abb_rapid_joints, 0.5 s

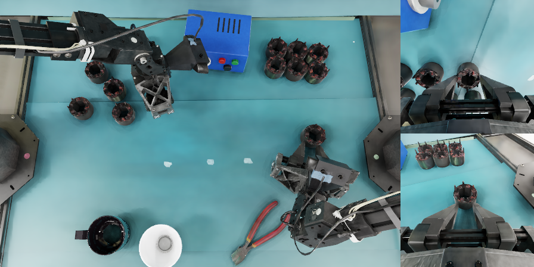R joints 29 28 38 141 -84 -17, 26 -247 20, 87 -29 -41, -31 -95 0, 29. L joints 22 18 19 0 53 3, 148 103 29, 0 -2 -100, -94 -34 0, 46. Camera -129 3 677, 28 0 -96, 0 -100 0
T_ROB_R: MoveAbsJ [28.9,28.2,37.6,141.4,-84.1,-16.6], vmax, fine, tool0;
T_ROB_R: g_MoveTo 28.7;
T_ROB_L: MoveAbsJ [22.3,18.1,18.5,-0.5,52.5,2.5], vmax, fine, tool0;
T_ROB_L: g_MoveTo 46.0;

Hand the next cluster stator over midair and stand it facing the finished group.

T_ROB_R: MoveAbsJ [16.6,24.6,48.8,130.5,-76.7,-14.2], vmax, fine, tool0;
T_ROB_R: g_MoveTo 27.7;
T_ROB_L: MoveAbsJ [22.3,17.1,17.9,-0.5,53.9,2.5], vmax, fine, tool0;
T_ROB_L: g_MoveTo 19.7;
